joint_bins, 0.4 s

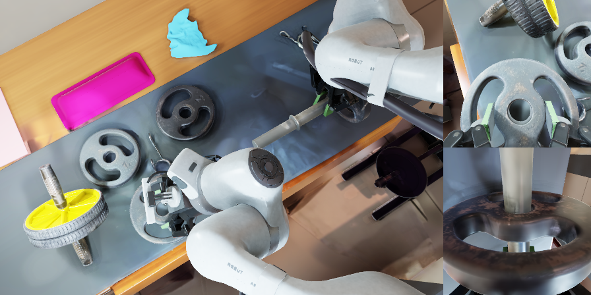R joints 2 28 -2 -110 14 123 82, 558 -267 79, -24 18 -95, -97 -1 24, 28. L joints 87 -62 -112 -122 -33 140 -79, 548 170 78, 23 54 -81, 94 -34 3, 68. Camera 390 119 1005, 22 -14 -97, -53 -85 0

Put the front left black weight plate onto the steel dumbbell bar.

128 128 128 128 128 128 128 0 129 131 126 128 132 129 125 82
